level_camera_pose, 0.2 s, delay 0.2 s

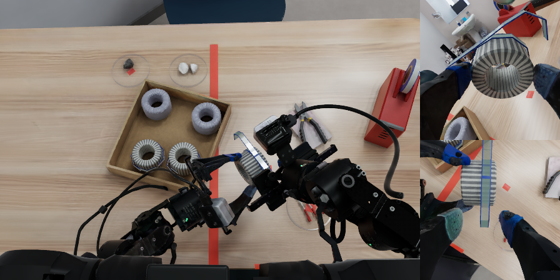R 83 676 229, -30 86 41, 81 1 58, 37. L 44 728 246, 83 1 55, 44 61 -66, 62. Camera 865, -3 92 39, 100 3 0
R521669307470586541581501558037 L511682312583501555544561434062

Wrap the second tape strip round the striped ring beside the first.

R518667304450577539566505575049 L510682309589500546537560429046
